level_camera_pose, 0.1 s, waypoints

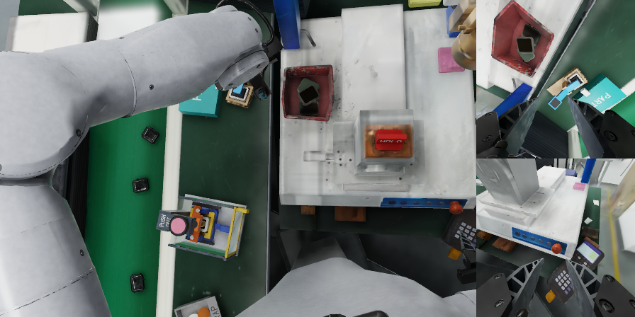R 294 811 -43, -19 73 66, 96 -1 28, 35. L -124 727 294, -1 97 26, -87 12 -47, 48. Camera 829, -21 97 14, 98 21 0
R574703239481573566596499528035 L469682324499597526413512453048

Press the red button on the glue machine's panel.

R574701236481574564596500528040 L469682324499597526413512453047
